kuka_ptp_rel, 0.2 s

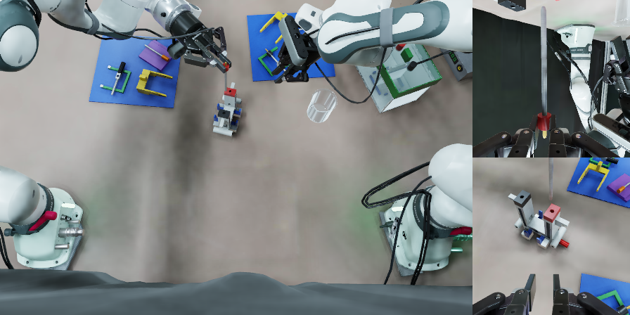R joints -37 20 77 -139 25 155 -92, 365 -120 167, -14 51 -85, 96 27 0, 24. L joints -17 35 -14 -104 -70 84 -44, 336 29 272, -72 -69 -1, 69 -72 -2, 16. Camera -172 1 1146, 29 0 -96, 1 -100 1

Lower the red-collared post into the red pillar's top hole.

R: GRIP(24.0)
L: PTP_REL {A1 -0.20, A2 0.14, A3 0.27, A4 0.06, A5 -0.18, A6 -0.31, A7 0.38}
L: GRIP(0.4)
